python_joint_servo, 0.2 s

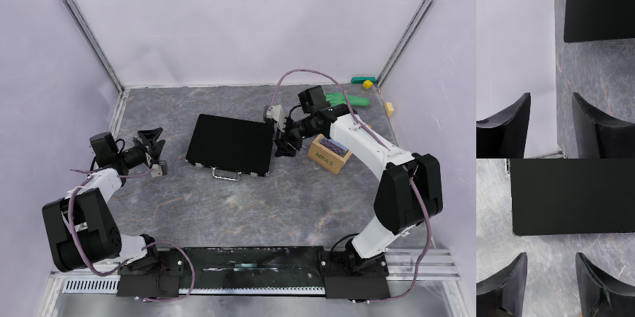R joints 21 98 77 -40 -37 -47, 338 -89 147, 15 70 -70, 98 -22 -1, 49. L joints 21 81 36 8 66 109, 370 293 157, 63 -74 -24, -35 1 -94, 41. Camera -112 15 859, 49 3 -87, 1 -100 -3
right.servo_j([0.364, 1.702, 1.341, -0.704, -0.642, -0.812])
right.gripper.move(0.049)
left.servo_j([0.359, 1.408, 0.633, 0.141, 1.147, 1.901])
left.gripper.move(0.041)

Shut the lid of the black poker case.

finish()
